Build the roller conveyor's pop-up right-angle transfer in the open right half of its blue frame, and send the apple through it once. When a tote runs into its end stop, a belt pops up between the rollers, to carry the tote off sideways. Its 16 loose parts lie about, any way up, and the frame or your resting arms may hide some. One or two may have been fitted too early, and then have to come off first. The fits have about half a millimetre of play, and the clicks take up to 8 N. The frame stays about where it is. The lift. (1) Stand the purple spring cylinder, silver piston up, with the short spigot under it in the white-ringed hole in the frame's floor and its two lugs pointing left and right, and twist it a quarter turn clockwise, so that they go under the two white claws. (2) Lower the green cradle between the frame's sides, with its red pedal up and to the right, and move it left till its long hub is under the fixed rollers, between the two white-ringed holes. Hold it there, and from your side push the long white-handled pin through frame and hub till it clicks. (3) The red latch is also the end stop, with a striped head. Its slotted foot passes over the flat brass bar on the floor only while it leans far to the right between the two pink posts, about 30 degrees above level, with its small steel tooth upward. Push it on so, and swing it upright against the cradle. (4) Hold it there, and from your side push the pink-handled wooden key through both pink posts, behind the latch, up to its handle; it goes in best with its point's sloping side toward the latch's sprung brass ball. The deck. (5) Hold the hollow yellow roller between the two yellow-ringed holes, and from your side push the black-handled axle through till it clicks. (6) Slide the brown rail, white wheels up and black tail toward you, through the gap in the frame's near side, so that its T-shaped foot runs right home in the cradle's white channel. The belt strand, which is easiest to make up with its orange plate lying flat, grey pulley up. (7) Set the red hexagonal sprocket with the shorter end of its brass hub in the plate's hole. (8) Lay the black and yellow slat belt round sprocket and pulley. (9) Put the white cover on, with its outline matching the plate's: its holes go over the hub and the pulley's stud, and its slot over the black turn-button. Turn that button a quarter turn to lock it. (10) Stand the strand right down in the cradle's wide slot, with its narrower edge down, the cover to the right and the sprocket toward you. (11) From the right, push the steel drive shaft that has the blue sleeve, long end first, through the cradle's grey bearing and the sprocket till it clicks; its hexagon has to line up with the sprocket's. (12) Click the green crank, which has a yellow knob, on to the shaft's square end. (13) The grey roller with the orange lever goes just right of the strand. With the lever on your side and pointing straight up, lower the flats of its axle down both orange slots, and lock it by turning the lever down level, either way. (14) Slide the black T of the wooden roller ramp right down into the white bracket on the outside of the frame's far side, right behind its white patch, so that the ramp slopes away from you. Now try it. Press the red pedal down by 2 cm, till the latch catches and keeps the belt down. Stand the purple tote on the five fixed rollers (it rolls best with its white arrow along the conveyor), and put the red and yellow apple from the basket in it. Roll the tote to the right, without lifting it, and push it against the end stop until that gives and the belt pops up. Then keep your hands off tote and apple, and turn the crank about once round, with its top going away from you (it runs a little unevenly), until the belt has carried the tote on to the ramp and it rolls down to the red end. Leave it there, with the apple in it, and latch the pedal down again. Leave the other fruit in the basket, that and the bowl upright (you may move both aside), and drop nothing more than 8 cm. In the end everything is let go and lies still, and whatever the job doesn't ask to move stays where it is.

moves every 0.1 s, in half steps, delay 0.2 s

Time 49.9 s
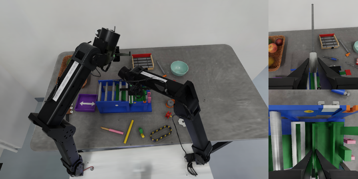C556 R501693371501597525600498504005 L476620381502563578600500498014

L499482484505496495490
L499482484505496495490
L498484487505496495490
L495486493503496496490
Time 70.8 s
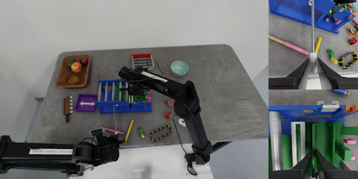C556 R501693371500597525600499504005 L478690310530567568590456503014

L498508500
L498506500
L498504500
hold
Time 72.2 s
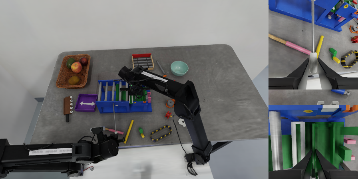C556 R501693371500597525600499504005 L477692311531570565590457504014

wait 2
L499498504
L501498508
L500498512
L499496514506498501490
L497494518508496499490
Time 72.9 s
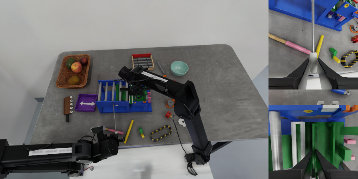C556 R501693371500597525600499504005 L477693312531571564590457504014

L496492522510494500490
L496490524510494500490
L495486528512492500490
L500500500500500500490
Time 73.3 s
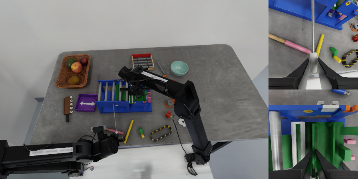C556 R501693371500597525600499504005 L478694312532572562590457503014

L500500500
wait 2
L498492500504498501490
L496486499508496501490
L496486499508496501490
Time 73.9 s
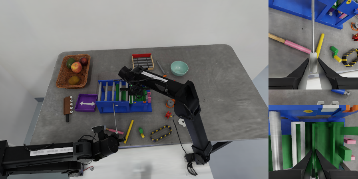C556 R501693371500597525600499504005 L478694312532572562590457503014

L496482499508494499490
L496482497508494499490
L496482499508496499490
L498488502506496501490
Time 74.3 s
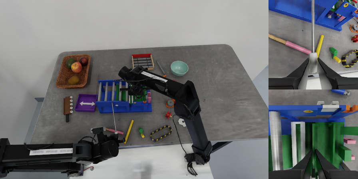C556 R501693371500597525600499504005 L477693311530569565591458503014

L500492502
L500494502
L500494502
L500494502
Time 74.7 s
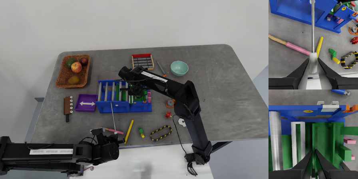C556 R501693371500597525600499504005 L477691311529568567591458503014

L500496502
hold
hold
L500502502
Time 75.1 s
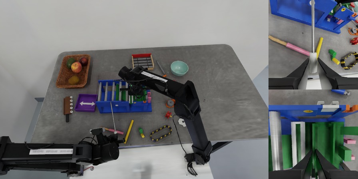C556 R501693371500597525600499504005 L477691311529568568591458503014

L500506502
L500506502
L500506502
L498506500
L498506500
L498506500
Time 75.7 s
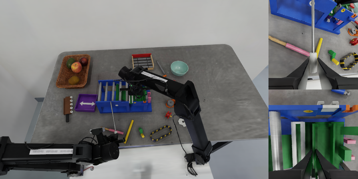C556 R501693371500597525600499504005 L477691312529567568590457504014

L498506500
hold
hold
hold
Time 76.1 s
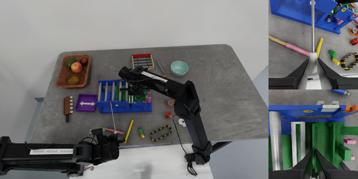C556 R501693371500597525600499504005 L477691312529567568590457504014

L499500504
L499498508
L501496508
L501496506
L503498507
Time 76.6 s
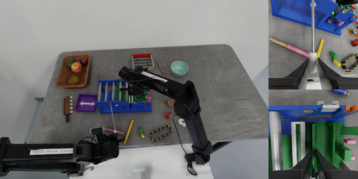C556 R501693371500597525600499504005 L477691313528567569591458504014

L503498509
L503500509
L503500509
L506500503
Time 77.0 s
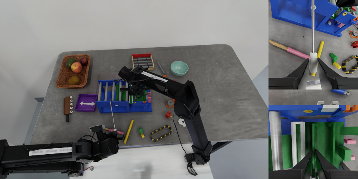C556 R501693371500597525600499504005 L476691315528567569591458504014

L506500499
L505500497
L503500496
L503500496
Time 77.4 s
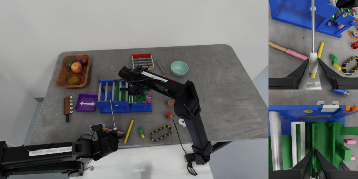C556 R501693371500597525600499504005 L476691316528567569591458504014

L503500496
hold
hold
L501498504
L501498508
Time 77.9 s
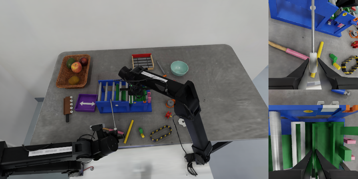C556 R501693371500597525600499504005 L477691316529567568591458504014

L502496513
L502494513
L501496514
L503496517
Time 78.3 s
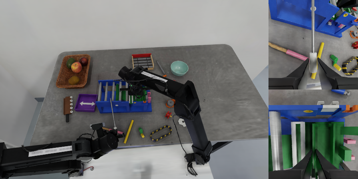C556 R501693371500597525600499504005 L476691317528568568591458504014

L504496513
L504498513
L501500514
L502500513
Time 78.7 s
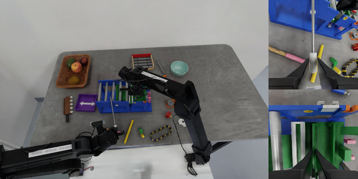C556 R501693371500597525600499504005 L476690320529568568591458504014

L503500507
hold
hold
hold
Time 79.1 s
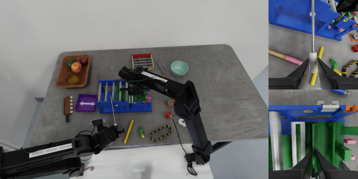C556 R501693371500597525600499504005 L476690321529568568591458504014

L501500508
L500502512
L500502512
L502500513
L501500514
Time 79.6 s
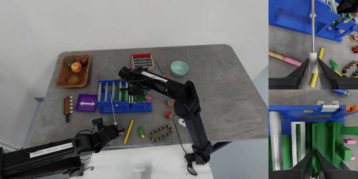C556 R501693371500597525600499504005 L476690323529567568591458504014

L500502510
L501502508
L502502511
L501504508
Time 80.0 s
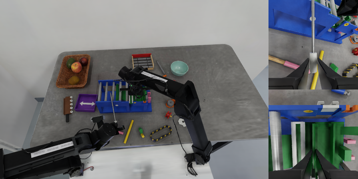C556 R501693371500597525600499504005 L476690325529567569590457504014

L500502510
L500502512
L500502510
L502502511
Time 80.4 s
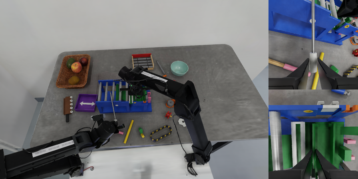C556 R501693371500597525600499504005 L476690327529567568590458503014

L502500513
L500500510
L501498504
hold
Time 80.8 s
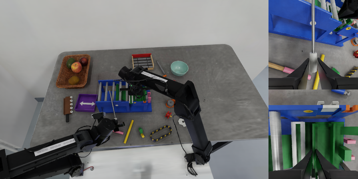C556 R501693371500597525600499504005 L476691330529567568591458503014

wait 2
L501500504
L501500508
L502500513
L500500512
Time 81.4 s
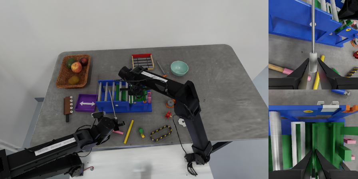C556 R501693371500597525600499504005 L476690330529567568591458503014

L499500514
L499500516
L499500514
L499500514
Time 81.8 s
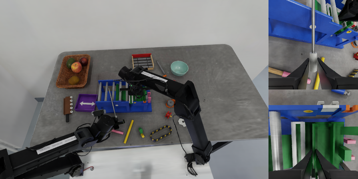C556 R501693371500597525600499504005 L476691333529568568591458503014

L501500514
L499500514
L499500514
L499500518
